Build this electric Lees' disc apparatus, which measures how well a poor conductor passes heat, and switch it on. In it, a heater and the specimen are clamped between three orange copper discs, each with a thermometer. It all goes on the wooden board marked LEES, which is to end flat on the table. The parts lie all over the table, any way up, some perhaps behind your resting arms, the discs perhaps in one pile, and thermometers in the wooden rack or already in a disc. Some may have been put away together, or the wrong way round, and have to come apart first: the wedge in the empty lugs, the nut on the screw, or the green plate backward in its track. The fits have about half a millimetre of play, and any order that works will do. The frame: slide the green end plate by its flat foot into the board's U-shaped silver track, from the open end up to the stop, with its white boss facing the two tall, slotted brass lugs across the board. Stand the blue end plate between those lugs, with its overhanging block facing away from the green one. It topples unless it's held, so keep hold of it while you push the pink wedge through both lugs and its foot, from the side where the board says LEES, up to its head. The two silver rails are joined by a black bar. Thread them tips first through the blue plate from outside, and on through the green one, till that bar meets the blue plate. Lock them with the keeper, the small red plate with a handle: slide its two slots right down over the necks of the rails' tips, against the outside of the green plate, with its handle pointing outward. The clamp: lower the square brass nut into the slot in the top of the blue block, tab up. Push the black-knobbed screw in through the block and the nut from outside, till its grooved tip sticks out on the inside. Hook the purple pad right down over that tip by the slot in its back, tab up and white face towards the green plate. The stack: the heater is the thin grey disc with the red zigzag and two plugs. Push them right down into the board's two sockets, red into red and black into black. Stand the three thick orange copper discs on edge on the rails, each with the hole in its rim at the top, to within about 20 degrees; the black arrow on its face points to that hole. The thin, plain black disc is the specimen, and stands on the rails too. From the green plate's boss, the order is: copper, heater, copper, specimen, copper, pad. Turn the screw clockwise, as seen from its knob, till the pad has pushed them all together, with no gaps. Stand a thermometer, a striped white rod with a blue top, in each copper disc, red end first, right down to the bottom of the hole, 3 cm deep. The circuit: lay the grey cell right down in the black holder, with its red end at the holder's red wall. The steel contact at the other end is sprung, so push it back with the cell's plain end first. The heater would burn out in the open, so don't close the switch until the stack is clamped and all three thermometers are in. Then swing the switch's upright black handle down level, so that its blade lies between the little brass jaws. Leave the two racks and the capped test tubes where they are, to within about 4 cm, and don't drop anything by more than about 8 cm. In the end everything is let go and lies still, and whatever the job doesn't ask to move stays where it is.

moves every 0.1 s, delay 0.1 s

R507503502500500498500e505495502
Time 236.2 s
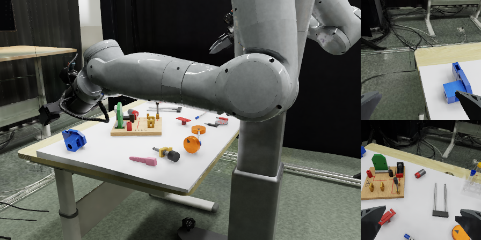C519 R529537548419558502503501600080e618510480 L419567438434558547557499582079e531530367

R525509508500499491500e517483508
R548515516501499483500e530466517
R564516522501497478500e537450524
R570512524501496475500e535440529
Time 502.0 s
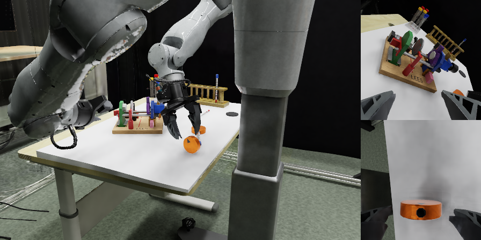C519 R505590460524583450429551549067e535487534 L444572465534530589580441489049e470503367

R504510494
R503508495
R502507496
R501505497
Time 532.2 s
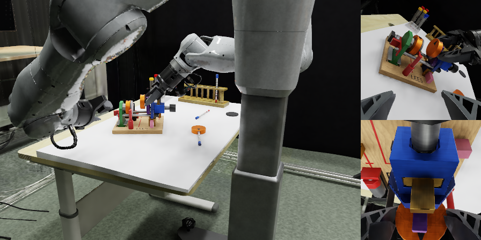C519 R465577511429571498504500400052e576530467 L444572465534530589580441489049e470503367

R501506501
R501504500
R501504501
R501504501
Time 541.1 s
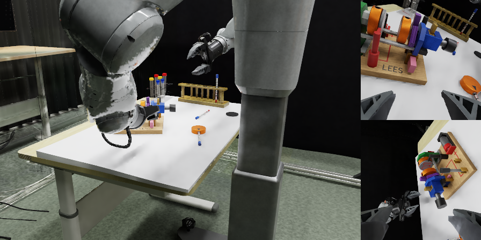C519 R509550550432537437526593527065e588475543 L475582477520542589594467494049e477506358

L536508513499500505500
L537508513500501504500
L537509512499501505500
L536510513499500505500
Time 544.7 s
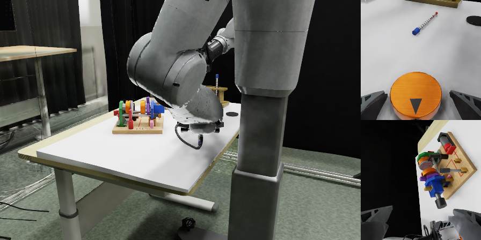C519 R509550550432537437526593527065e588475543 L516599503503550587600501497067e493525381

L499500500500500500460
L499499500500500500460
L499500500500500500460
L500500501500500499460
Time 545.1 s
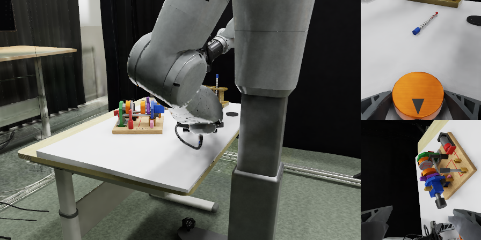C519 R509550550432537437526593527065e588475543 L516599503503550586600501497052e493525381

L499500500500500500460
L499500500500500500460
L499493500
L499487500
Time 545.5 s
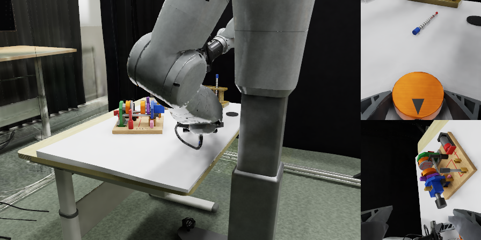C519 R509550550432537437526593527065e588475543 L516599502503551586600500496052e493524381

L499475502
L498467503
L498454504
L498447503
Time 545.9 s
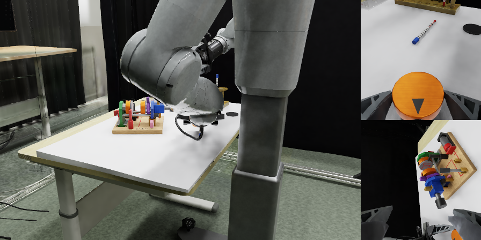C519 R509550550432537437526593527065e588475543 L516588502503552585600500496052e490523378

L499462504
L500482504
L499497501
L499498501
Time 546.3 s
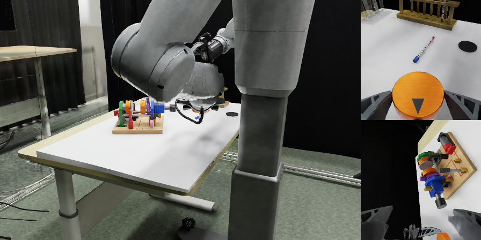C519 R509550550432537437526593527065e588475543 L516579503503551586600500496052e488521375

L499498501
L499498500
L499498500
L499498501
L499497501
L499497501
L500497501
L500497502
L499497501
L499497501
L499497501
L500497502
L500497502
L499498501
L499498501
L499498501
L499498501
L499498501
L499498501
L500498501
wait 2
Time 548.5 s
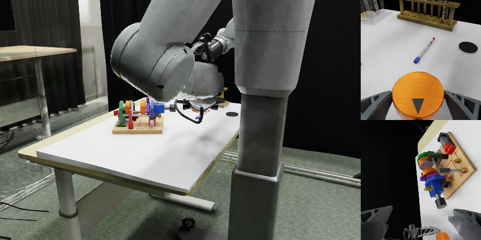C519 R509550550432537437526593527065e588475543 L516579503503550586600500496052e488521376

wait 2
L500499502e499500502
L503497507501504502490e496499506
L507492514502510504490e492497513
L510490520503514506490e488495519
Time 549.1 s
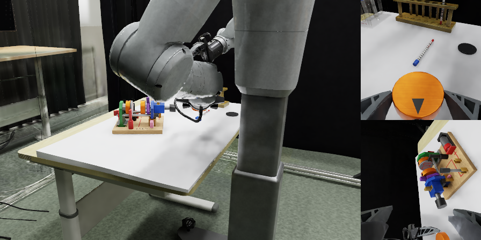C519 R509550550432537437526593527065e588475543 L518577506509549587599503488052e485520380

L511488523503517509490e485492525
L513488524502521511490e482488531
L513489524501524514490e480484535
L509492521499526516490e479479539
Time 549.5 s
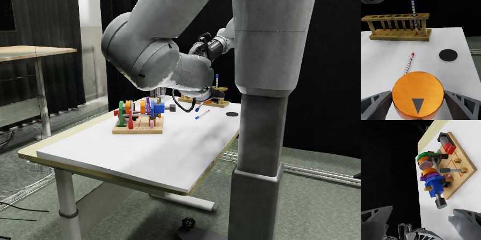C519 R509550550432537437526593527065e588475543 L523572514526549583591517462052e479515389

L505496517497527519490e479474541
L497500512494527522490e479468543
L489503508492527524490e481463543
L477504504490525527490e484459543
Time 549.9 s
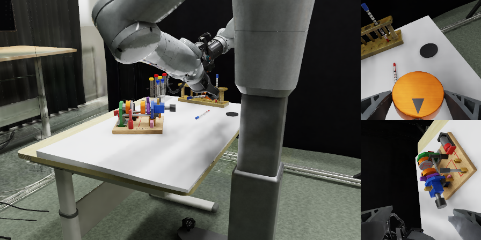C519 R509550550432537437526593527065e588475543 L524572519540567562556535425052e471501408

L463504500487523529490e488455541
L451500497485520530490e492452540
L439494497484516532490e497451537
L431486496484513533490e501450534
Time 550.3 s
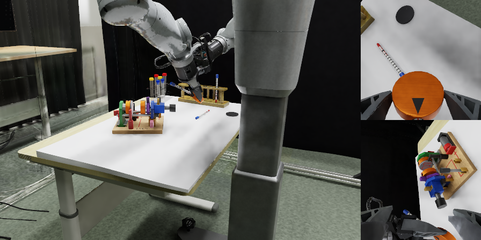C519 R509550550432537437526593527065e588475543 L508572517524589538521533408052e469486421

L428477496484509532490e505451531
L426468495485505532490e509453527
L428461495486502531490e511457523
L434455495488500529490e513461520
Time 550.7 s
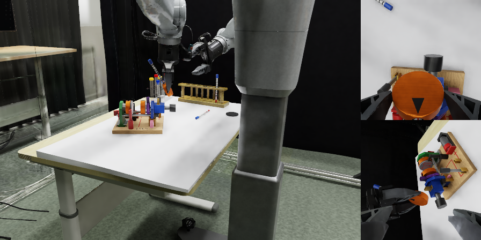C519 R509550550432537437526593527065e588475543 L478559513481597513499513401052e472466433

L443453496490498526490e514466517
L452455496492497522490e514471514
L462461497494496518490e512478511
L472469497496496514490e510484507
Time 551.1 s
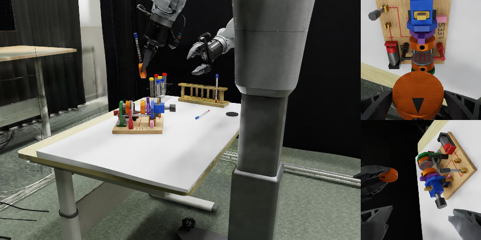C519 R509550550432537437526593527065e588475543 L462544511456590502500502400052e476457438

L483481499498498508490e506491504
L491492500499499503490e503496502
L494497500
L497499500
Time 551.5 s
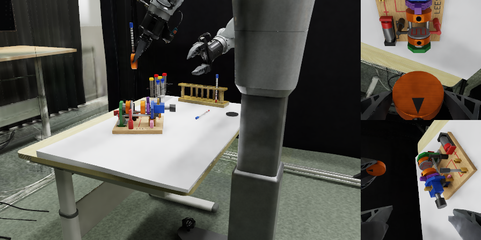C519 R509550550432537437526593527065e588475543 L459539511451587499501500400052e478453439

L497499499
L497499499
L497499499
L497499499
L497499499
L497499499
L497499500
L498499500
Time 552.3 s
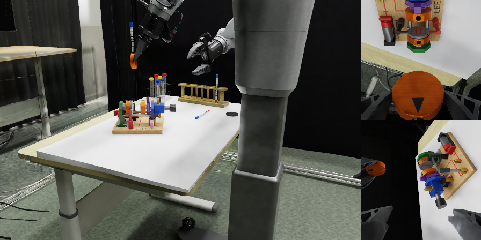C519 R509550550432537437526593527065e588475543 L459539511451587499501500400052e478453439

hold
hold
hold
L498516500e502510503
L497551501e507533507
